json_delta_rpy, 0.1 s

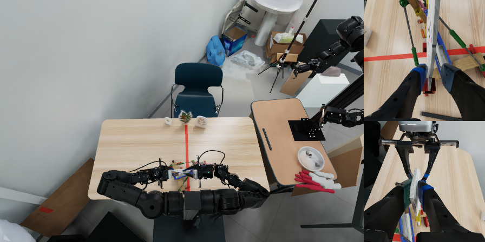R 176 17 290, 10 94 -32, 92 3 38, 3. L 202 80 208, 26 -78 -57, -93 -3 -37, 18. Camera -97 46 1329, 49 -3 -87, -4 -100 1

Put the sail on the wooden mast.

{"right": {"grip": 0.00}, "left": {"position": {"x": -0.2, "y": -0.5, "z": 0.0}, "rotation": {"roll": 0.2, "pitch": 0.0, "yaw": -0.1}, "grip": 0.00}}
